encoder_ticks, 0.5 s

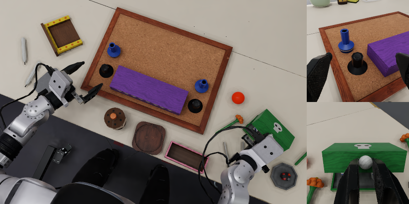R joints -10 -30 -12 -20 47 43 -38, 333 -310 80, 82 -42 -40, -45 -89 1, 16. L joints 6 58 -7 -9 -52 -3 -15, 313 213 92, 88 -42 -22, -43 -90 2, 80. Camera 147 -46 849, 21 8 -97, 37 -93 0
1930,1701,1915,1823,2586,2540,1618,16,2114,2711,1965,1947,1455,2012,1873,80

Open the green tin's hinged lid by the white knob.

1763,1642,1925,2042,2560,2519,1703,9,2114,2711,1965,1947,1455,2012,1873,82
